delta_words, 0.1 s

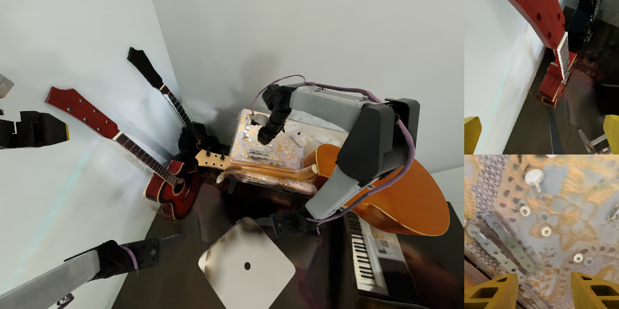R 199 487 344, -1 100 2, 65 -1 76, 40. L -395 258 159, -10 89 45, 98 2 17, 94. Camera 567, 8 88 46, 100 -9 0

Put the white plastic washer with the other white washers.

R right 8 up 32 near 24 tipnear 2 tipright 1 open 11 L right 0 tipaway 0 open 1
